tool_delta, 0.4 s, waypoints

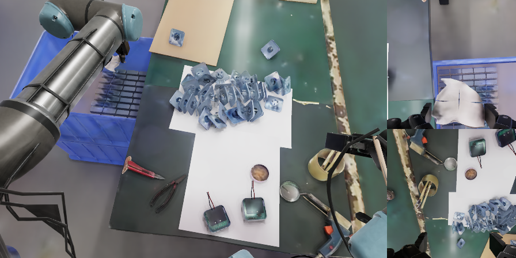R 306 468 206, 7 87 49, -99 0 14, 87. L -275 705 619, 0 100 0, -98 0 18, 76. Camera 902, 0 89 45, 100 0 0

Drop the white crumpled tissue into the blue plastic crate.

L449546458500500476499
